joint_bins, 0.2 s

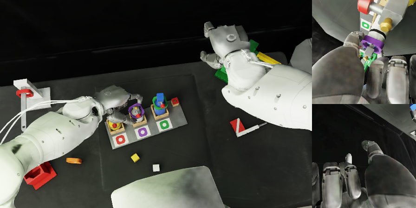R joints 156 -23 -75 108 -42 -30 -31, 564 -196 314, 44 6 -90, -84 36 -40, 39, tips -55 -70 201, -51 -118 200, -27 -76 100, -7 -79 93, 14 -82 84. L joints 110 -29 -51 81 -58 -17 18, 475 42 99, -17 -46 -87, 92 -40 2, 51, tips -51 66 198, -50 129 198, -26 77 98, -6 78 94, 16 80 88. Camera 170 25 1028, 32 -6 -94, -18 -98 0

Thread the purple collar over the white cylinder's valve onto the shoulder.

128 128 128 128 128 128 128 113 128 128 128 128 128 128 128 128 128 128 128 128 128 128 128 126 128 129 127 131 128 128 15 128 128 128 128 128 128 128 128 128 128 128 128 128 128 128
